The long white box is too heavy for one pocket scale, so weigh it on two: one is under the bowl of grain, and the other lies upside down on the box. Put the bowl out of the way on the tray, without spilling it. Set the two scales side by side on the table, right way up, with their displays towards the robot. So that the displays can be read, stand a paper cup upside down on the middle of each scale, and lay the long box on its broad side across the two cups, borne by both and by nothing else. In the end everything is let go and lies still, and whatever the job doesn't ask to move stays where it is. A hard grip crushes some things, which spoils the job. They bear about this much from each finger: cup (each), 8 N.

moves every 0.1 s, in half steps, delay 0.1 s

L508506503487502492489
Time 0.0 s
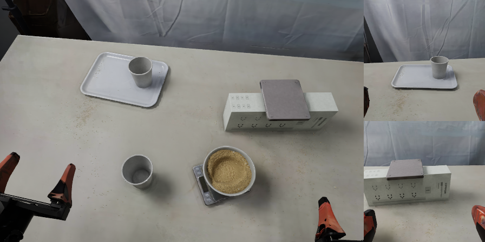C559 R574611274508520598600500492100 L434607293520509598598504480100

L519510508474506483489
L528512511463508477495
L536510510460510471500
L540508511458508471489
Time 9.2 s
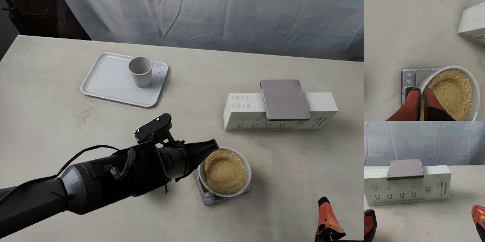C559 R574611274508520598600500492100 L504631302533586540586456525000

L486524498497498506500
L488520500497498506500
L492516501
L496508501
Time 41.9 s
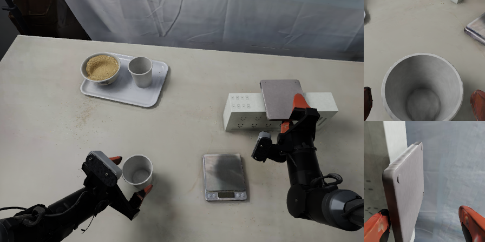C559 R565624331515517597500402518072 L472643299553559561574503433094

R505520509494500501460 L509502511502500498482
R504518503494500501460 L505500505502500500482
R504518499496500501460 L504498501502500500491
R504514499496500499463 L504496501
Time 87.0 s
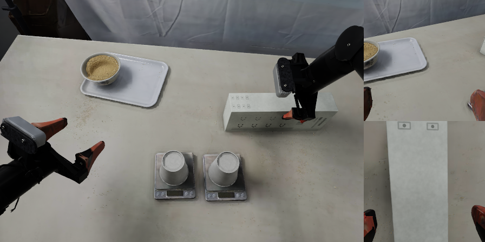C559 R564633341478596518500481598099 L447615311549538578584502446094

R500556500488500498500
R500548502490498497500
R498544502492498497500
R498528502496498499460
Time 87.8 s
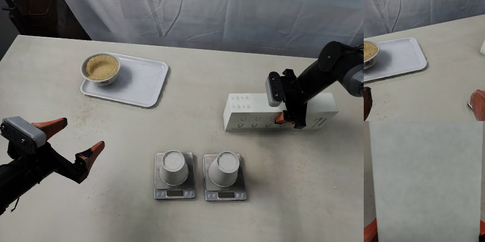C559 R564646341478597508500491600062 L447615311549538578584502446094

R498500502502500498485
R498500502502500498485
R498476502506500497490
R500454500510500499490
R500434500514500498490
R499414506520498497490
R498420512520498499490
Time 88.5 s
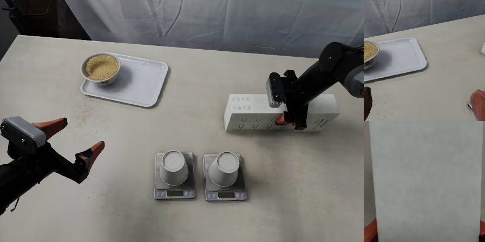C559 R564644339479597509501491600062 L447615311549538578584502446094

R496434515518498502490
R498450512514500502490
R497460510512500500490
R497460510512500500490
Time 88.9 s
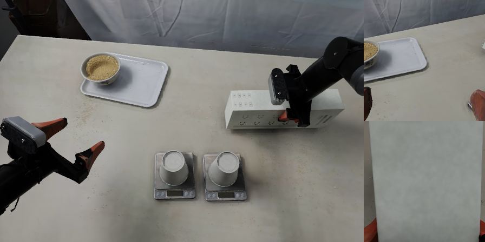C559 R564641339479597511500488599062 L447615311549538578584502446094

R498456512512500502490
R498462512510500503490
R497474510508500501490
R499486506
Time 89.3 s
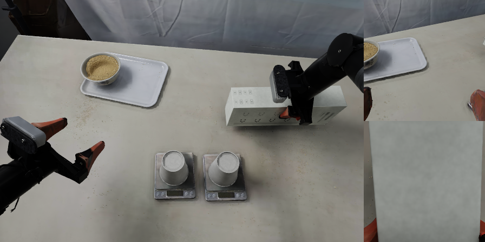C559 R564636340479597515500485599062 L447615311549538578584502446094

R501494504
hold
hold
hold
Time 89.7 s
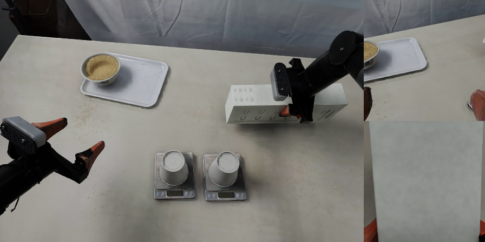C559 R564635341479596516500483599062 L447615311549538578584502446094

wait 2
R478492485513504506490
R456484469528506511490
R438478460540510513490
R430474461546510512490
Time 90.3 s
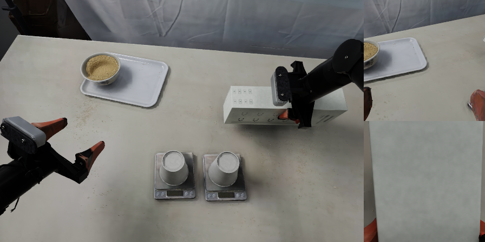C559 R560633336476593527505473596062 L447615311549538578584502446094

R429470465548510510490
R433470468549510506490
R438468470551510503490
R440466470553510501490
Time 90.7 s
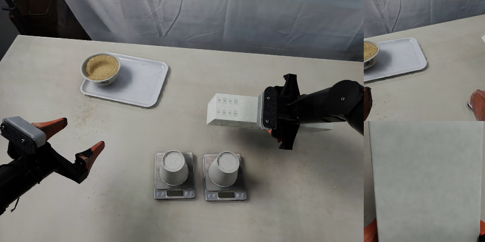C559 R549629328473584547510454588062 L447615311549538578584502446094

R440464470553510501490
R440462470554508499490
R464470485540506499490
R466468484540506497490
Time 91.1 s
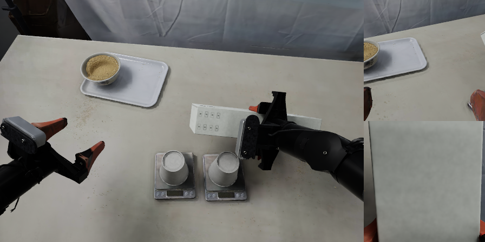C559 R537626320473570566512434574062 L447615311549538578584502446094

R459462481544506496490
R470466490540506495490
R465462482540504495490
R461460477543504492490
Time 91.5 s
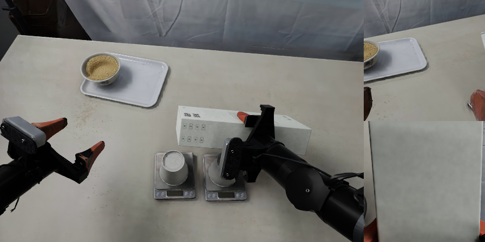C559 R529623315473558577512423563062 L447615311549538578584502446094

R472462485539504493490
R465460480541504491490
R458454475545504490490
R470460484539504491490
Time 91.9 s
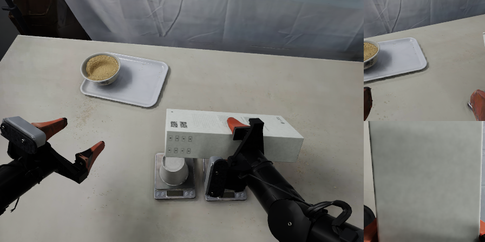C559 R522619310474546585510414549062 L447615311549538578584502446094

R465462480541506487490
R458462473546506484490
R473468481540506485490
R476474483539506487490
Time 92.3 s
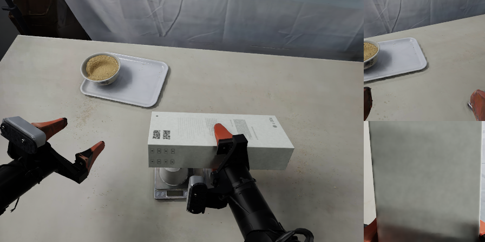C559 R514616305477532592505406534062 L447615311549538578584502446094

R476482485539508487490
R480500488527506490490
R483514492514504496490
R488506498510500499490
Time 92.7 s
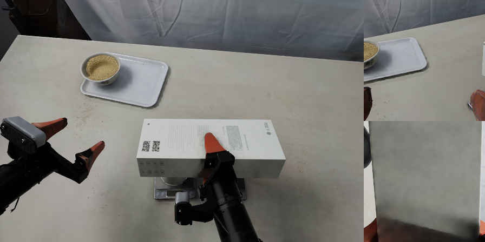C559 R510619301481525595500403526062 L447615311549538578584502446094

R496508502508502499490
R499510506508500499490
R497512504506500499490
R497512504508498499490
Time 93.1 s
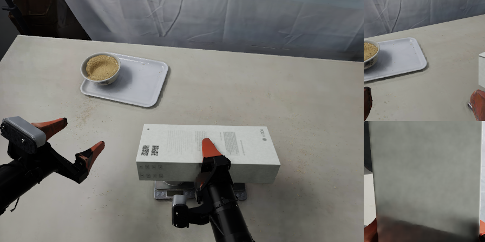C559 R510624301482529594501404529062 L447615311549538578584502446094

R497508504512498496490
R499506506514498496490
R499502504512498498490
R498508502510498499490
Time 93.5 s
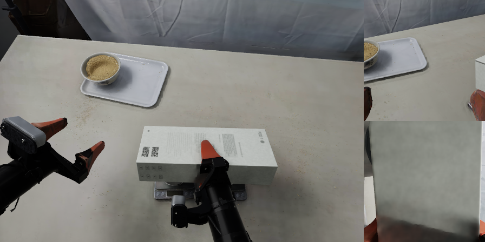C559 R510625301482528594501404529062 L447615311549538578584502446094

R500512502510498499490
R500516502508496497490
R500516500506496497490
R502514498506496497490
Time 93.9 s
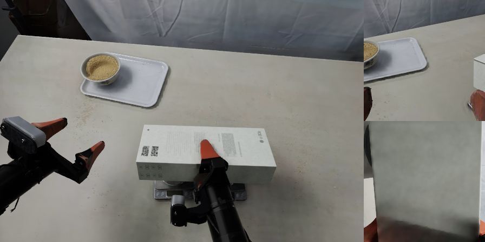C559 R509626302482526595501404526062 L447615311549538578584502446094

R502514498
R502512498
R501512496
R501512496
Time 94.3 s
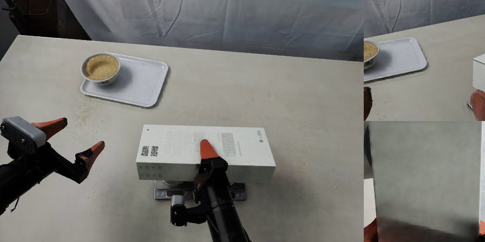C559 R509626302482524595501403525062 L447615311549538578584502446094

R502512498
R502510498
R502510498
R502508498
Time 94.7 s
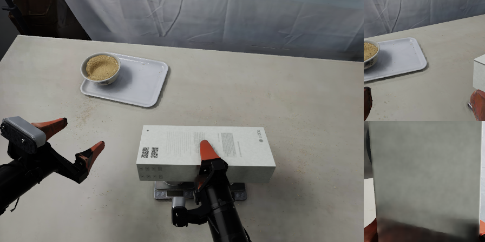C559 R509626302481522596501403523062 L447615311549538578584502446094

R502508498
R502508498
R502508498
R502508498
R502506498
R500506498
R500506498
R500506498
R502506500
R502506500
R502506498
R500506498
R500504498
R502504500
R502504500
R502504500
R499506496498500498506
R499508494
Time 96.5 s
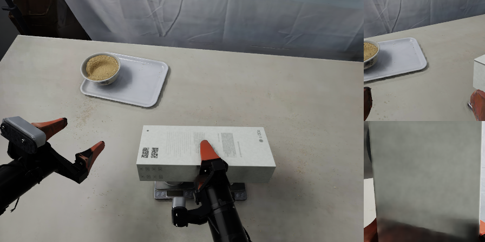C559 R509626302481522596501403522062 L447615311549538578584502446094

R501510494498500498514
R501512494498500498506
R501504496502502500511
R498492498506502501507
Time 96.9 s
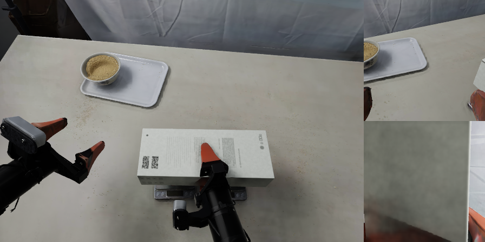C559 R510630301481526595500404526074 L447615311549538578584502446094

R500494498506502501516
R500492498506500501511
R498490498508500501516
R498486498508500501512
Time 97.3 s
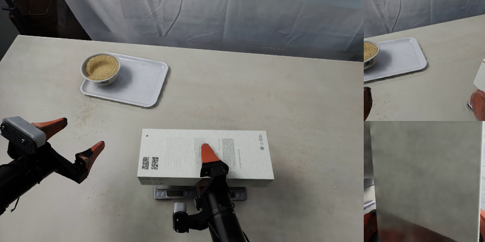C559 R510632299481527594500404528094 L447615311549538578584502446094

R499482480506500501506
R501476464504502501500
R502474451502502502500
R505474447502502500500
